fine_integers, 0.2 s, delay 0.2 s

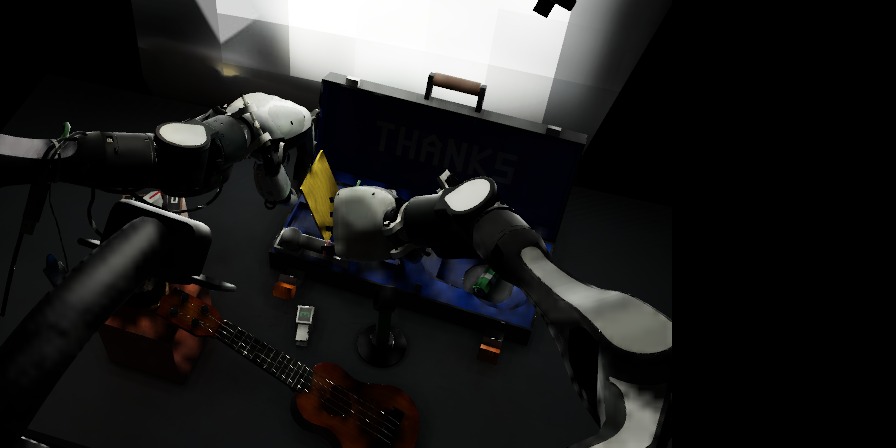R 532 -59 54, 3 -11 -99, 5 99 -10, 16, tips -48 -92 64, -48 -50 69, -30 -74 2, -42 -74 -12, -52 -71 -29. L 529 75 125, 1 -39 -92, 100 -2 2, 16, tips 12 -90 76, 12 -47 77, 18 -73 14, 36 -72 6, 55 -70 -2. Camera -148 -204 938, 60 20 -77, 31 -95 0
53230,-5863,5392,692,31038,-1644,1619,-4835,-9234,6423,-4794,-4952,6865,-2983,-7435,215,-4159,-7370,-1158,-5215,-7132,-2938,52902,7482,12483,20239,19659,-3829,1586,1179,-9029,7573,1177,-4692,7706,1835,-7290,1438,3631,-7228,551,5530,-7046,-170

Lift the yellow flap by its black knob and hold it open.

52750,-6026,4899,699,31068,-1616,0,-4841,-9253,6424,-4794,-4940,6869,-2984,-7435,216,-4159,-7370,-1157,-5215,-7132,-2939,52879,7572,12435,20256,19657,-3802,0,1179,-9045,7577,1177,-4687,7708,1834,-7290,1437,3632,-7228,554,5530,-7046,-170
